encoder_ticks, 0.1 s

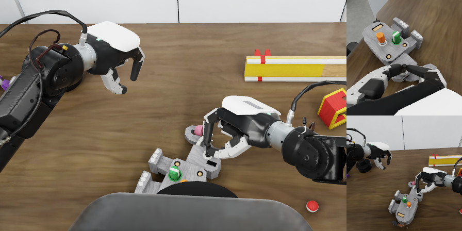R joints -59 -42 88 -16 31 25 -20, 406 -26 74, -26 69 -67, 93 37 2, 8, tips -5 130 177, -4 155 174, -14 122 115, -33 124 111, -52 127 109. L joints -40 30 -30 7 35 6 -50, 532 130 119, -13 -15 -98, 84 -55 -3, 21, tips 9 122 179, 7 163 175, 17 123 114, 36 124 110, 55 127 108. Camera -5 -6 864, 52 5 -85, 0 -100 -6
1381,1570,3048,1866,2406,2329,1821,8,-5,130,177,-4,155,174,-14,122,115,-33,124,111,-52,127,109,1592,2392,1705,2132,2442,2115,1478,21,9,122,179,7,163,175,17,123,114,36,124,110,55,127,108

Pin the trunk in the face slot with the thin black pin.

1358,1573,3111,1884,2425,2285,1778,0,-5,129,178,-4,155,174,-14,122,115,-33,124,111,-52,127,109,1592,2392,1705,2132,2442,2115,1478,28,9,123,178,7,162,175,17,123,114,36,124,110,55,127,108
